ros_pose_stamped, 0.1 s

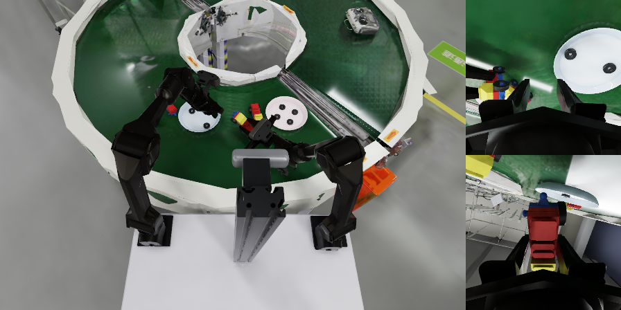R 383 -8 104, 67 71 -21, -74 61 -28, 31. L 398 118 142, 18 -29 -94, 50 85 -17, 37. Camera -191 30 936, 47 0 -88, 3 -100 1
right_pose: {position: {x: 0.3831, y: -0.0078, z: 0.1043}, orientation: {x: -0.410, y: 0.661, z: 0.164, w: 0.606}}
right_gripper: {position: 0.0311}
left_pose: {position: {x: 0.3977, y: 0.1179, z: 0.1422}, orientation: {x: 0.246, y: 0.953, z: -0.121, w: 0.128}}
left_gripper: {position: 0.0372}

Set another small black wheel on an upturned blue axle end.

right_pose: {position: {x: 0.3818, y: -0.0068, z: 0.1045}, orientation: {x: -0.496, y: 0.598, z: 0.075, w: 0.625}}
right_gripper: {position: 0.0151}
left_pose: {position: {x: 0.4273, y: 0.1408, z: 0.1317}, orientation: {x: 0.208, y: 0.963, z: -0.096, w: 0.142}}
left_gripper: {position: 0.0369}
